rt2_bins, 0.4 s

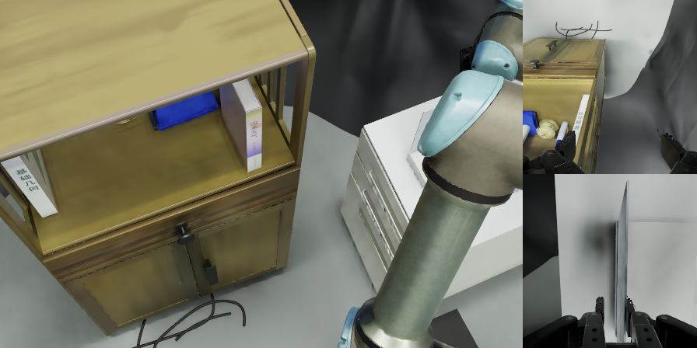R 534 -671 44, -2 0 -100, -100 0 2, 23. L 375 356 435, 48 -2 -88, 1 100 -2, 88. Camera -12 37 1215, 41 -17 -89, -38 -93 0

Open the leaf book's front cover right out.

0 145 128 125 128 141 128 186 128 128 128 128 128 128 0
